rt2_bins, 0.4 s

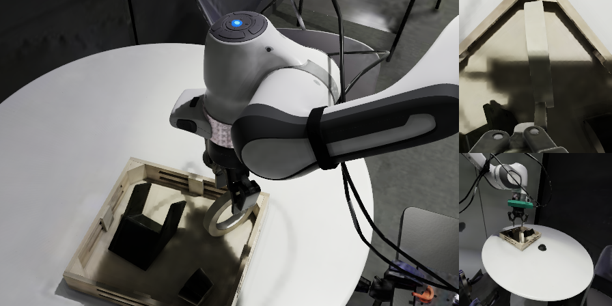R 534 -28 162, 2 4 -100, -71 70 1, 52. Camera 385 450 884, 19 -61 -77, -95 -30 0

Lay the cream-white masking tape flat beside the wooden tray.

0 131 118 128 125 129 143 98
